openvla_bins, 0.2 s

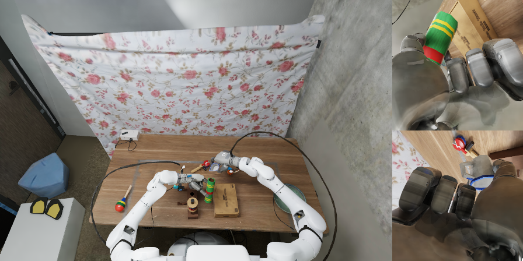R 127 225 1278, -11 55 83, 45 77 -45, 42, tips -61 -137 235, -59 -191 236, -29 -144 135, -8 -146 131, 11 -151 124. L 69 359 1180, 51 86 -2, 37 -19 91, 34, tips -68 146 223, -72 195 225, -32 151 125, -12 153 123, 9 160 116. Camera 1332, 0 -67 -75

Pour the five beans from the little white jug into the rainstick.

131 134 148 124 133 147 94 128 128 128 128 128 128 128 128 128 128 128 128 128 128 128 128 128 128 128 128 128 0 128 128 128 128 128 128 128 128 128 128 128 128 128 128 128
